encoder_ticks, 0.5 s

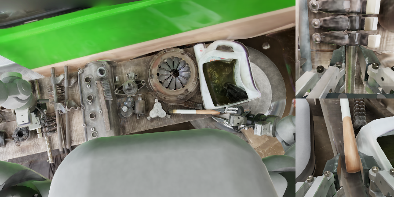R joints -101 51 36 88 -19 36 -41, 200 -268 15, 30 66 -69, 94 -9 33, 28. L joints 149 35 -50 -97 40 -19 25, 229 422 17, -15 6 -99, -18 98 9, 19. Camera 105 7 1120, 15 -1 -99, -6 -100 0
901,2627,2455,3054,1829,2454,1580,28,3749,2444,1478,947,2508,1833,2327,19

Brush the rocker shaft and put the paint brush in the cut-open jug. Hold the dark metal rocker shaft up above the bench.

903,2625,2453,3054,1831,2452,1580,0,3749,2442,1478,946,2507,1832,2328,0
